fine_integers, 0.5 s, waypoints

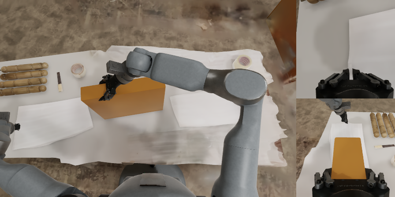R 440 250 354, -13 69 -71, 99 17 -1, 68. L 345 870 22, 23 43 -87, 10 -91 -41, 9. Camera 140 3 1124, 34 2 -94, 1 -100 -2
44016,25002,35440,-15929,-18796,-6400,6793,34460,87027,2232,-26820,-685,-3482,871

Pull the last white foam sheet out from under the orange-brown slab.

44051,25079,35442,-15897,-18788,-6429,2736,34918,86980,2313,-26861,-733,-3773,0
